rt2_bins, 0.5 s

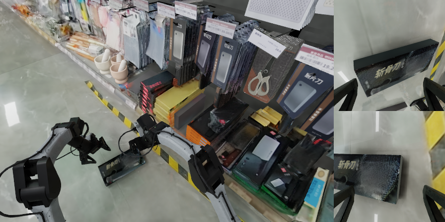R 417 62 102, 20 50 -84, 53 -78 -34, 98. L 390 255 95, 1 -45 -89, 43 -80 41, 93. Camera -77 -56 886, 68 -4 -73, -8 -100 -2

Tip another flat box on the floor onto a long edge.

0 134 135 118 130 130 129 0 123 134 129 126 137 135 6
